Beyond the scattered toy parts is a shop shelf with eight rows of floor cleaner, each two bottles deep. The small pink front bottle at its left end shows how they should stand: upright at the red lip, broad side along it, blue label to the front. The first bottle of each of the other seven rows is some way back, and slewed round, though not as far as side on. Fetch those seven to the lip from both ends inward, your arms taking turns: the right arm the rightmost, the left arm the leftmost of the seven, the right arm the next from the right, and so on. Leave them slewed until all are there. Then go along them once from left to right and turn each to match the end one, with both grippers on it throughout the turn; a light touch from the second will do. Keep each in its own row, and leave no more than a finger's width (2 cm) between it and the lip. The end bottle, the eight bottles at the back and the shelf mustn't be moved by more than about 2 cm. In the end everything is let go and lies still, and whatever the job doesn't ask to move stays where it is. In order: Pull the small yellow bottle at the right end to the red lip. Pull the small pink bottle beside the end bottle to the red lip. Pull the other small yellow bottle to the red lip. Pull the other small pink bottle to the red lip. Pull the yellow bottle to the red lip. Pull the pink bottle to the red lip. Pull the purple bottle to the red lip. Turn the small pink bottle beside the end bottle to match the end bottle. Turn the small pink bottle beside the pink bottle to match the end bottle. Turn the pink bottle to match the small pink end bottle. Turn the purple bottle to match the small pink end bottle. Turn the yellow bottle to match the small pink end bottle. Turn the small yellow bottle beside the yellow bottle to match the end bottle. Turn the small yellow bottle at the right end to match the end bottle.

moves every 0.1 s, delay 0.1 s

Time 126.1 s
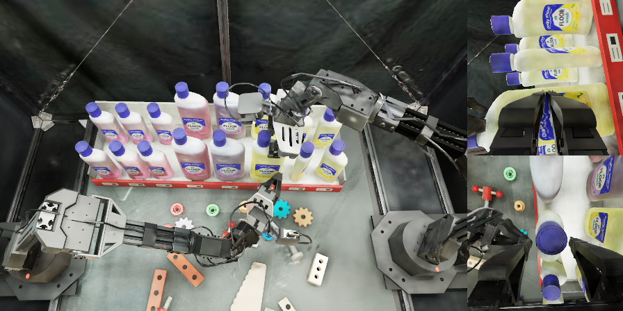C564 R516669342468595501505500600052 L526689332558514580510401510000

R504469501 L511496500
R507477501501500502500 L513496500
R513485501501494502500 L515497499
R517489501501488502500 L515496499
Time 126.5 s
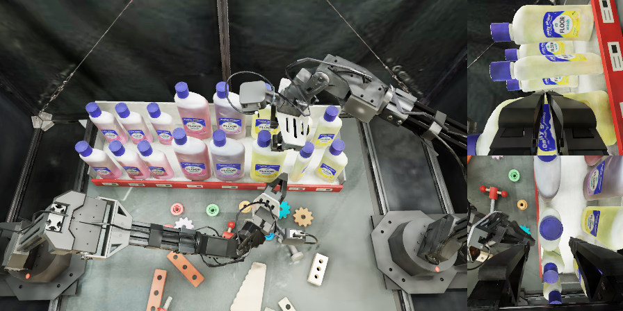C564 R518661341468595501503500600052 L530689332558514580510401510000

R526499500501484502500 L515496500
R533509498500482501500 L515496500
R537513498499481501500 L515495499
R537516497499481500500 L515495499
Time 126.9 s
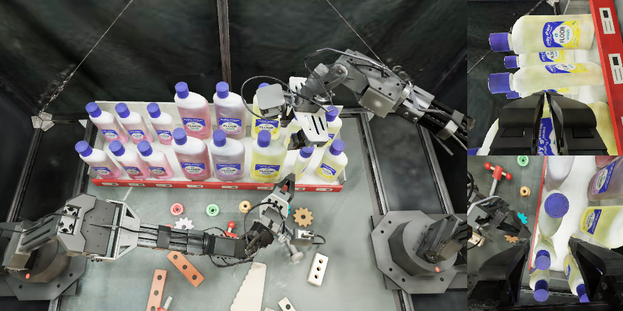C564 R526662342467594495481498598052 L534690332558514580510401510000

R525511497499489500500 L511495499
R520512496499490500500 L510496499
R518514495499487501500 L511494500
R516513496499489500500 L510494499
